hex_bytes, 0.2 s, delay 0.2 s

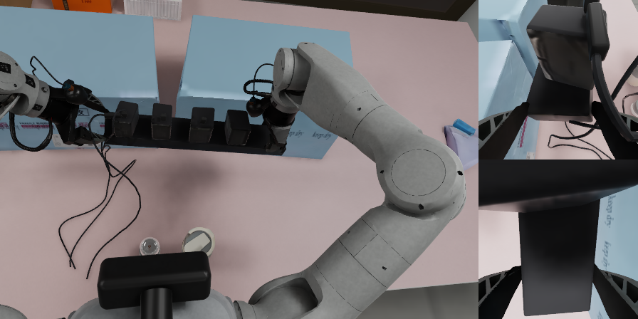R 228 774 475, 0 100 -2, -4 2 100, 70. L -159 772 466, 67 72 19, 19 8 -98, 73. Camera 1056, 18 87 46, 98 -20 0

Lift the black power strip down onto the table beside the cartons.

7597F48D580F7FE8059F97E08389077F87FD7FD949
